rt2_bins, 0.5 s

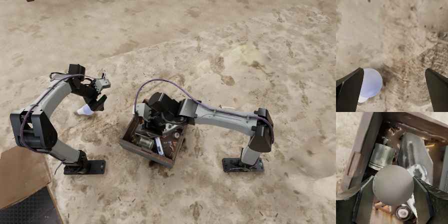R 138 54 196, 3 72 -69, 100 -5 0, 51. L 320 345 116, 22 -39 -89, -85 -53 3, 86. Camera -157 -30 919, 46 0 -89, -1 -100 -1

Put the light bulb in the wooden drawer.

0 128 165 123 128 128 141 170 133 162 122 134 132 154 0
